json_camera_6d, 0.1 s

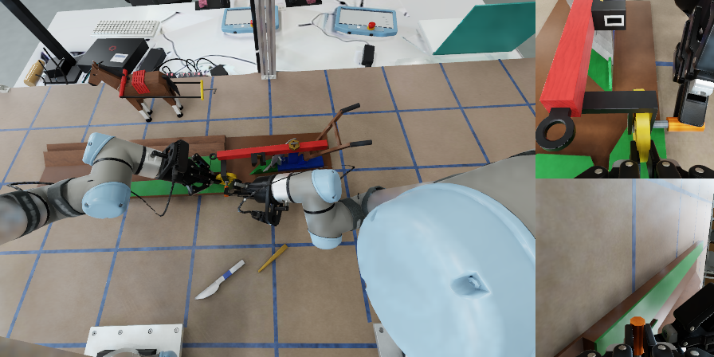R -116 40 680, -83 8 56, -55 -33 -77, 12. L -160 4 704, 74 23 63, 8 91 -42, 11. Camera 696, -5 -41 -91
{"right": {"position": [-0.116, 0.040, 0.680], "rotation": [-0.128, 0.940, -0.317, -0.549, -0.333, -0.767], "gripper": 0.012}, "left": {"position": [-0.160, 0.004, 0.704], "rotation": [0.670, -0.356, -0.651, 0.076, 0.906, -0.417], "gripper": 0.011}}

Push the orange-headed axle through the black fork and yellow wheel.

{"right": {"position": [-0.115, 0.035, 0.682], "rotation": [-0.137, 0.939, -0.316, -0.548, -0.337, -0.765], "gripper": 0.000}, "left": {"position": [-0.160, 0.004, 0.704], "rotation": [0.671, -0.355, -0.651, 0.075, 0.906, -0.417], "gripper": 0.000}}
